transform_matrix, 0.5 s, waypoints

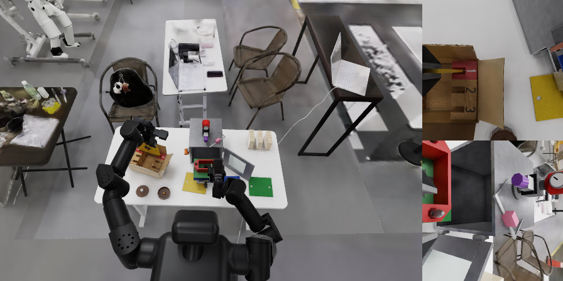R 499 -64 211, 84 7 -54, 8 -100 -1, 47. L 602 309 231, 2 -11 -99, -97 24 -5, 5. Camera -106 -48 1380, 56 2 -83, 6 -100 2
right matrix: 0.538 0.081 0.839 0.499 0.039 -0.997 0.071 -0.064 0.842 -0.006 -0.539 0.211; gripper: 0.047
left matrix: -0.243 -0.970 0.020 0.602 -0.965 0.240 -0.105 0.309 0.097 -0.045 -0.994 0.231; gripper: 0.005

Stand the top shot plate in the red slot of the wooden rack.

right matrix: 0.539 0.080 0.839 0.499 0.037 -0.997 0.071 -0.065 0.842 -0.007 -0.540 0.211; gripper: 0.048
left matrix: -0.253 -0.967 0.019 0.603 -0.961 0.250 -0.115 0.309 0.107 -0.048 -0.993 0.188; gripper: 0.000
